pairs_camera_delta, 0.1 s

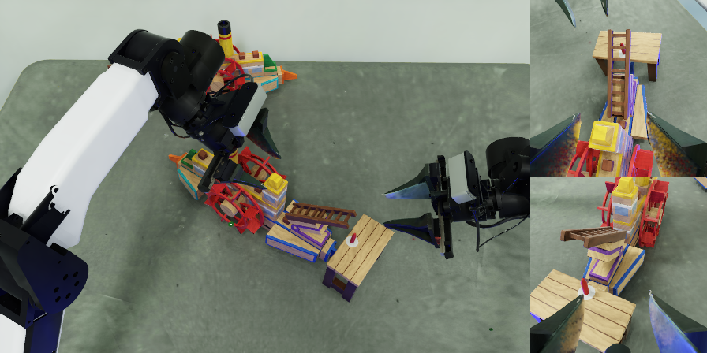R 202 53 657, -86 14 49, 20 -79 58, 49. L 2 -11 617, 68 54 50, -40 84 -36, 51. Camera 708, 0 -58 -81

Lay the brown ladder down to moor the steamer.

R: position x=+0 y=+0 z=+0 grip=+1 | L: position x=+8 y=+8 z=-1 rotation rx=-1.6 ry=+1.8 rz=+0.0 grip=+1
